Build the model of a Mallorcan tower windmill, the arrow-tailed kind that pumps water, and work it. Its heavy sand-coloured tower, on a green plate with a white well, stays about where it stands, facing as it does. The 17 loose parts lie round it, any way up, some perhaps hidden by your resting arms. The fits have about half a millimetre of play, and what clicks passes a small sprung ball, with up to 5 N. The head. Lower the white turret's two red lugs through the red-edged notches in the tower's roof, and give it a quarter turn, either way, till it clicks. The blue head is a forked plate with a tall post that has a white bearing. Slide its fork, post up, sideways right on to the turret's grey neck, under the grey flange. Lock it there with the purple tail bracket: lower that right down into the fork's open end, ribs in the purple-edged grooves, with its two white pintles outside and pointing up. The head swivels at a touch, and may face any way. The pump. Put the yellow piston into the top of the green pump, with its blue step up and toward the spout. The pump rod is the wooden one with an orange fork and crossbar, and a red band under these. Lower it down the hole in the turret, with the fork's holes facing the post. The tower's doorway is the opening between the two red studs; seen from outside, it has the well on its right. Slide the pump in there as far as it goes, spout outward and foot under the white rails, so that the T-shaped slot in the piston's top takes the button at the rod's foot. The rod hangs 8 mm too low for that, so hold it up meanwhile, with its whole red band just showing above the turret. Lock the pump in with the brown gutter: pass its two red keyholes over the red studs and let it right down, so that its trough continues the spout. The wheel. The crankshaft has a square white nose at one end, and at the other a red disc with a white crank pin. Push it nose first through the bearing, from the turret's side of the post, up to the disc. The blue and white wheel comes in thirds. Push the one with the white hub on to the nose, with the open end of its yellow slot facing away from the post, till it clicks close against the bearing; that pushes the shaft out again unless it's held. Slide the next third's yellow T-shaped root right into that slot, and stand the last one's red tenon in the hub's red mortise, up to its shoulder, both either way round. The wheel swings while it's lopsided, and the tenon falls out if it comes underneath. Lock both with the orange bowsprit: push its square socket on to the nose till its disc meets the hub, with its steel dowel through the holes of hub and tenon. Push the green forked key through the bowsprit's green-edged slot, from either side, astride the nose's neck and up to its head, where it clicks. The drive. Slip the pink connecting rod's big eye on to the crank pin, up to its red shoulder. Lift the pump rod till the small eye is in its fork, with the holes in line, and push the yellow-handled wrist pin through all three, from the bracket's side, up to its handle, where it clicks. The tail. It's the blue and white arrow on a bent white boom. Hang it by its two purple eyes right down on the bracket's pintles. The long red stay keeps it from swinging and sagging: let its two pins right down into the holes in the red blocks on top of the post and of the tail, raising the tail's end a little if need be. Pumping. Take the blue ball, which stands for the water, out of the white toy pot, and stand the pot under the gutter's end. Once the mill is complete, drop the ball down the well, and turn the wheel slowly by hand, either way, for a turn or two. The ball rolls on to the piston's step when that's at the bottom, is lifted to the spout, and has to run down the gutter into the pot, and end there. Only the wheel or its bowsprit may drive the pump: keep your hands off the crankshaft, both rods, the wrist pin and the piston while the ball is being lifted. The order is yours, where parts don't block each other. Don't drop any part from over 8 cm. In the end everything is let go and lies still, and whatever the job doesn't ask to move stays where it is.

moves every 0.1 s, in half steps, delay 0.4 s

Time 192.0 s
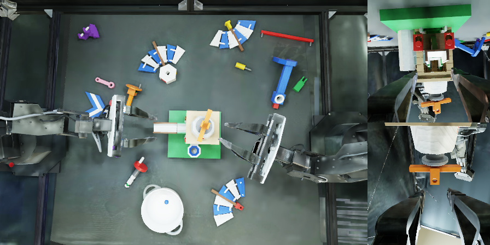C584 R516624259407500536464500407027 L477651261588548498503499600043

L495504504
L497504503
hold
hold
hold
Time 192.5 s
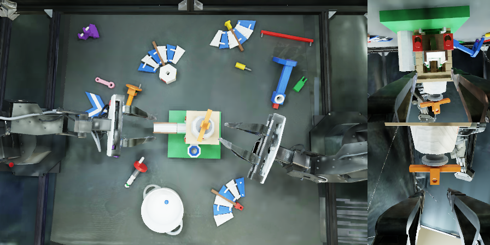C584 R516624259407500536464500407027 L477651261588548498503499600043

hold
R500502500500500500513
R500502500500500500513
R500500500500500500507
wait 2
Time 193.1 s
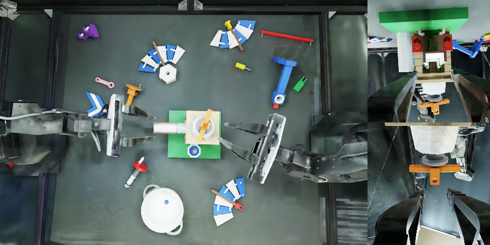C584 R516624259407500536464500407033 L477651261587549499502499600043

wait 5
R501500504498502501500
R503504516497508500500
R509512535495518497500
R513516555490528495500
R520520572489536494500
R529524586486544493500
